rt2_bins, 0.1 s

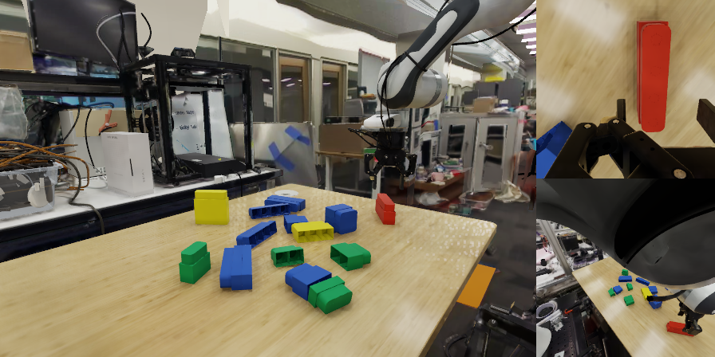R 594 -289 98, -2 2 -100, -73 -69 0, 69. Camera 106 499 316, 79 -58 -21, -59 -81 -1

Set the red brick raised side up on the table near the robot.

0 129 127 128 127 128 129 54
